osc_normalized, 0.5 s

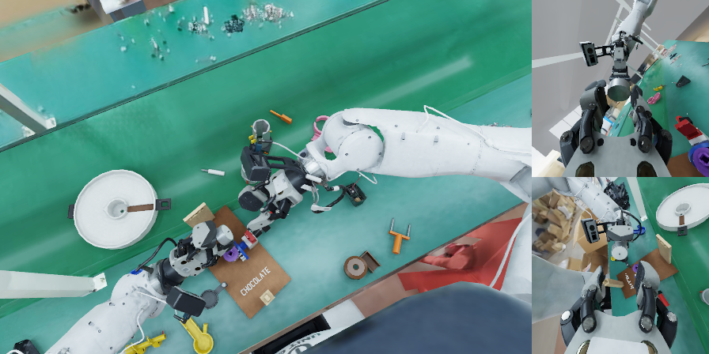R 351 -22 289, -10 92 -39, 85 -12 -51, 56. L 342 44 259, 8 -90 43, -52 -41 -75, 39. Camera 216 4 910, 29 -14 -95, -44 -90 0

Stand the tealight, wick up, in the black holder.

[0.002, 0.080, -0.032, 0.019, 0.017, 0.014, 0.06, -0.004, -0.004, -0.003, 0.000, 0.000, 0.000, 1.00]
